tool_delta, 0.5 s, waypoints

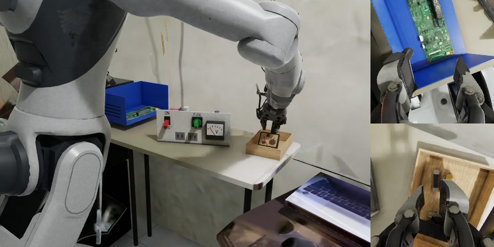R 294 386 1083, -1 83 56, 96 17 -24, 20. L -305 267 1295, 56 80 22, 58 -18 -80, 49. Camera 445, 0 32 95, 100 0 0

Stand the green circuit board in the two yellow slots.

R534458470502495508501 L524511570520497491501
